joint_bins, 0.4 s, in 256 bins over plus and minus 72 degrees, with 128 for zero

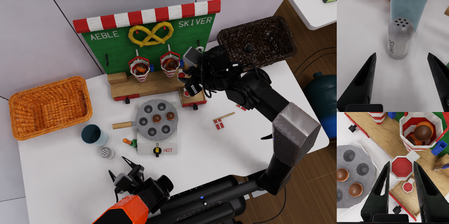R joints 22 113 -108 37 13 -9, 431 -123 199, 62 48 -62, 58 -81 -6, 27. L joints -65 113 -48 46 78 -116, 235 195 60, 85 46 -25, 48 -87 4, 63. Camera 158 28 845, 26 -9 -96, -33 -95 0

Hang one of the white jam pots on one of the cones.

130 138 111 135 126 130 0 128 128 128 128 128 128 175
